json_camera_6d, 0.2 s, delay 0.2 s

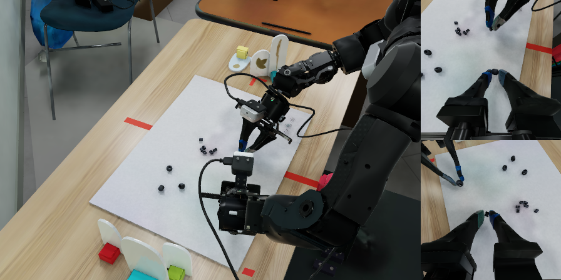R 80 29 1090, -53 84 13, -70 -52 49, 9. L 70 114 1024, 12 -11 99, 99 11 -11, 13. Camera 870, 0 -69 -73
{"right": {"position": [0.080, 0.029, 1.090], "rotation": [-0.477, -0.167, -0.863, -0.703, -0.516, 0.489], "gripper": 0.009}, "left": {"position": [0.070, 0.114, 1.024], "rotation": [0.092, -0.989, -0.119, 0.989, 0.105, -0.107], "gripper": 0.013}}

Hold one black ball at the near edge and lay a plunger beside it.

{"right": {"position": [0.122, 0.073, 1.053], "rotation": [-0.362, -0.096, -0.927, -0.840, -0.398, 0.370], "gripper": 0.000}, "left": {"position": [0.096, 0.132, 1.033], "rotation": [0.201, -0.969, -0.146, 0.948, 0.230, -0.221], "gripper": 0.000}}
